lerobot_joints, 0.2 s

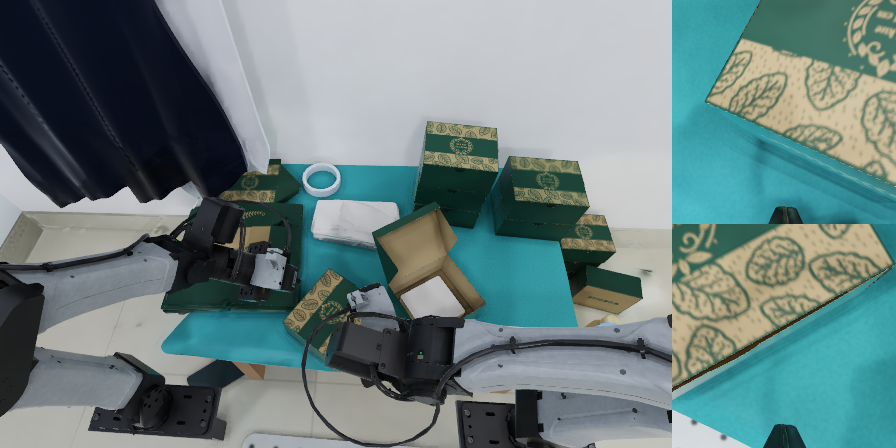R joints 80 76 43 -39 23 50, 111 -63 79, 43 20 -88, 44 -90 1, 0. L joints -25 80 32 -9 38 66, 222 89 73, 12 -74 -66, -95 10 -29, 0. Camera -84 -34 738, 54 6 -84, 6 -100 -4
{"right_j1.pos": 79.9, "right_j2.pos": 76.4, "right_j3.pos": 42.8, "right_j4.pos": -39.3, "right_j5.pos": 22.9, "right_j6.pos": 50.1, "right_grip.pos": 0, "left_j1.pos": -25.1, "left_j2.pos": 80.1, "left_j3.pos": 32.2, "left_j4.pos": -9.2, "left_j5.pos": 38.2, "left_j6.pos": 66.2, "left_grip.pos": 0}

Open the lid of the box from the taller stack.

{"right_j1.pos": 80.2, "right_j2.pos": 77.6, "right_j3.pos": 42.5, "right_j4.pos": -37.1, "right_j5.pos": 24.1, "right_j6.pos": 50.7, "right_grip.pos": 0, "left_j1.pos": -25.1, "left_j2.pos": 80.4, "left_j3.pos": 30.9, "left_j4.pos": -9.1, "left_j5.pos": 39.8, "left_j6.pos": 65.7, "left_grip.pos": 0}
